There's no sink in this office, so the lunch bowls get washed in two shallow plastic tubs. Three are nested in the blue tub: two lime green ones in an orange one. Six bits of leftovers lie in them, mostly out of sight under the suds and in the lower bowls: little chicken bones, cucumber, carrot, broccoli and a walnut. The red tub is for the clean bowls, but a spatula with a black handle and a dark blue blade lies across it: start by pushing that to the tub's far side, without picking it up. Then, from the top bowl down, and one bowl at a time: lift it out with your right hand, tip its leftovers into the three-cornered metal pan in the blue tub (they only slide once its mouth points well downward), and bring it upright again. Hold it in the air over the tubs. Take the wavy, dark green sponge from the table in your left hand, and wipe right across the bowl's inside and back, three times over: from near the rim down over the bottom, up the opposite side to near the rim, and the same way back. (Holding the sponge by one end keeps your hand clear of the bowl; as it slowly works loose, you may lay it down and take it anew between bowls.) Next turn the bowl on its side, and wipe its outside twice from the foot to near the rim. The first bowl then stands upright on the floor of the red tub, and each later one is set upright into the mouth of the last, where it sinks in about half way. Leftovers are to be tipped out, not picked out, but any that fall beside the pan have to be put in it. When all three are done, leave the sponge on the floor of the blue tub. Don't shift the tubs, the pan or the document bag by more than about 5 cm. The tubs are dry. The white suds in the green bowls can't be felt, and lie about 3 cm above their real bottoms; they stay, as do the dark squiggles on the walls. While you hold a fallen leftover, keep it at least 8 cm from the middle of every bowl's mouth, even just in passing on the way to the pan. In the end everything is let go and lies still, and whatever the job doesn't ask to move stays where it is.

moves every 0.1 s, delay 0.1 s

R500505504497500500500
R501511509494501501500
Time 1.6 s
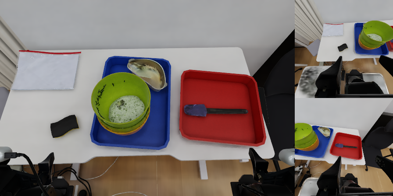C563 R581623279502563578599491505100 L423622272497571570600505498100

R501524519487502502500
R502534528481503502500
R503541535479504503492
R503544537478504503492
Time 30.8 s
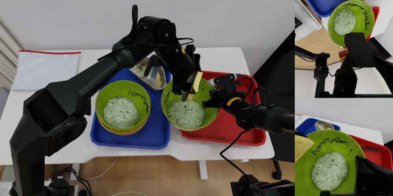C563 R564663341487571569597495524005 L533623322556583497535480591058

hold
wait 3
L500507498498501501490
L500514496496501503490
L501534490490502505490
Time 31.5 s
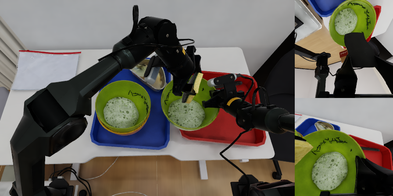C563 R564663341487571569597495524005 L533624321555583496536481591058

L501549484486503507490
L502556479485504507490
L502557476485504506490
L499540478491503503490
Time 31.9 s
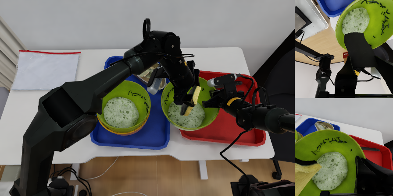C563 R564663341487571569597495524005 L534640315549585480539499592058

L498525480496502501490
L502519493
L505520500501501501490
L510536506503501505490
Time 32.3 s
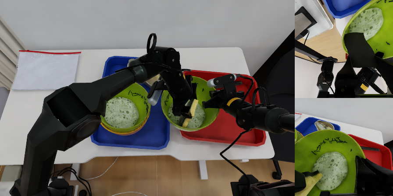C563 R564663341487572568597494525005 L534647312548585477540503592058

L515552509506501508490
L515557516510500510490
L514556521513500511490
L510539530517499508490
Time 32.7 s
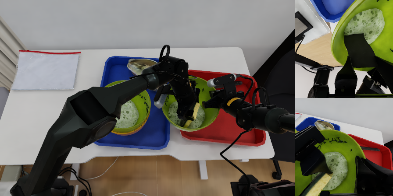C563 R564663341487572568597494525005 L539662316542589483540499592058

L509523537521498505490
L512504540523500498490
L515493546526501492490
R498501498 L511472547523503487490
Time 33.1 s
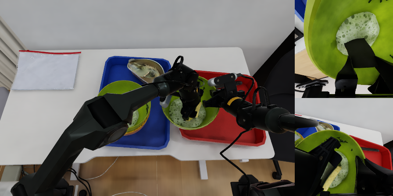C563 R564662342487571569597494524005 L544668322538593498541485590056

R498502497 L506455547520504484490
R498502497 L496442536513502485490
R500502497 L492434524507499485490
R501502498 L493442514504498488490
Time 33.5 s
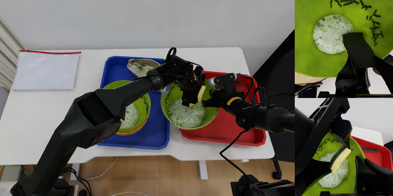C563 R564662341487571569597495524005 L545657334551585513539464585056

R501502498 L495452510503498491490
R500502498 L496480506503499496490
R500501498 L496501503
R500501498 L499526502503501504490
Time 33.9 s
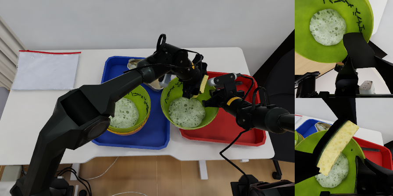C563 R564663341487571569597495524005 L545646335557581514535460585056

L503544501503502508490
L504556496500501512490
L505562492498499514490
L496549484492497514490
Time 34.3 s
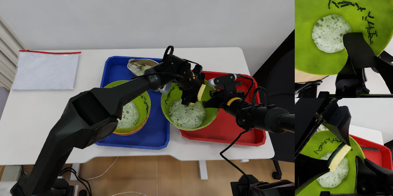C563 R564663341487572568597494524005 L545660333550586513539465585056

L487538478487496514490
L481522472482497511490
R500497503 L479513465477499509490
R500496505 L479497462477501504490
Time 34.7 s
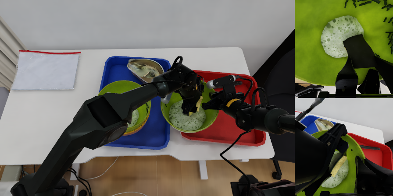C563 R564664339487573567597494525005 L544669326540591502540480590056

R500494506 L479481463479502500490
R500494506 L477462469483502495490
R501496504 L477447477487501492490
R501497504 L479447481490501493490
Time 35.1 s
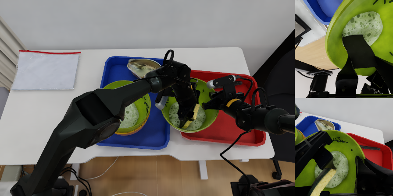C563 R563664340487573567597494525005 L539662315543589483540498592056

R501498503 L482454484493501495490
L488475491496501498490
L492493494497501500490
L500519499499501504490
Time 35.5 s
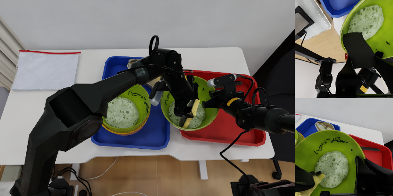C563 R564663341487571569597495524005 L536648312549585479539500592056

L505538504501501507490
L510554512505501510490
L513562516510501512490
L512550524514500511490
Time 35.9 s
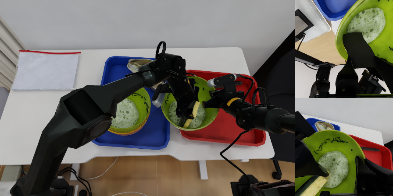C563 R564663341487571569597494525005 L538658315544588481540499592056

L509537529516499509490
L510519534520499503490
L513505538524500497490
R498501499 L513483541524502490490
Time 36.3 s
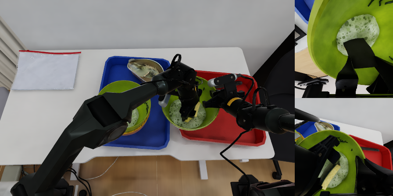C563 R564663341487571569597494524005 L542669321537593495540489591056

R496502498 L511466545523504486490
R495503497 L505448542518503483490
R497502497 L498435535512501483490
R501502498 L493437522506499486490
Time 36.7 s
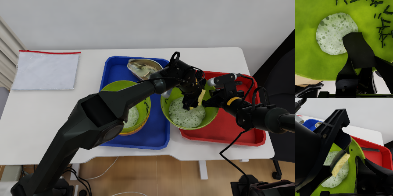C563 R563662341486571569597495524005 L546661332548587512540466585056

R502502498 L493443513503498489490
R502502498 L495465507503498493490
R502502498 L495483505502499497490
R502502498 L497511504503501502490
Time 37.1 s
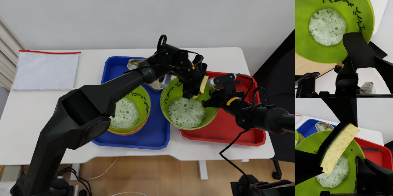C563 R563662341486571569597495524005 L545646335557581514535460585056

R502502498 L500532503503502505490
R501501499 L502551499502502510490
R501501499 L504565494500501513490
L499560487496498514490
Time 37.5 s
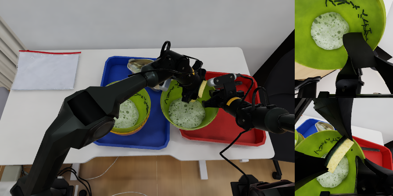C563 R563663341486571569597495524005 L545656333552584513539463585056

L494549483492496514490
L487529476485496512490
L482517471479498511490
R499497504 L479504465477500507490
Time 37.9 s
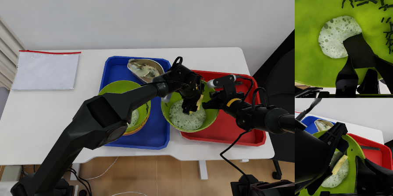C563 R564664340487573567597494525005 L545669327541591506540477589056

R499495505 L480495462478501503490
R499495505 L479475466481501498490
R499496504 L477457470484501494490
R499497504 L478447478488501492490
